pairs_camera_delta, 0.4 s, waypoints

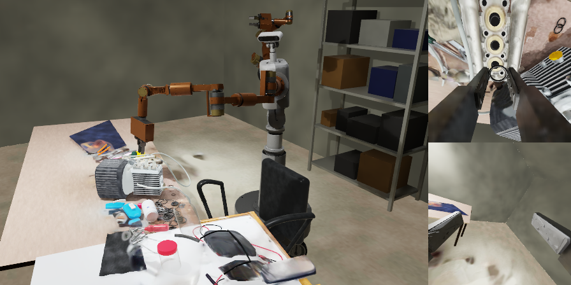R 269 -895 2771, -100 -4 3, 5 -73 68, 84. L -346 38 1791, -9 95 29, 59 28 -76, 19. Base. Head 56 32. Camera 798, 0 -94 -34

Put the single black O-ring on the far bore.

R: position x=+0 y=+0 z=+1 rotation rx=-0.1 ry=+0.1 rz=-0.1 | L: position x=-9 y=+17 z=+9 grip=-3 | head pan=-0.3 tilt=+0.1
